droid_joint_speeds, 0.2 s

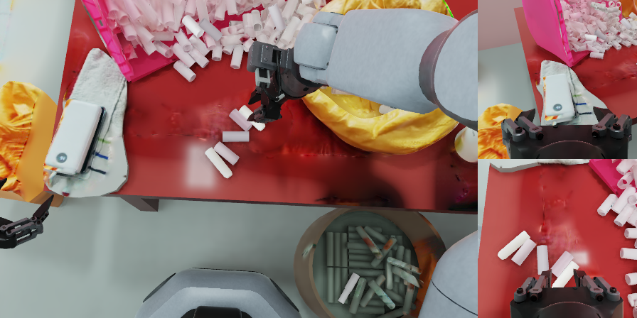R joints 55 81 -131 87 90 0 -32, 502 -59 74, 4 36 -93, 100 -2 4, 35. L joints 120 -70 -70 -137 -26 29 27, 306 329 146, 79 -21 -57, -27 -96 -3, 90. Camera 176 -51 907, 26 1 -97, 5 -100 0

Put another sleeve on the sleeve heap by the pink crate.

[0.05, 0.05, -0.09, 0.15, -0.11, 0.17, -0.07, 0.61, 0.00, 0.00, 0.00, 0.00, 0.00, 0.00, 0.00, 0.00]
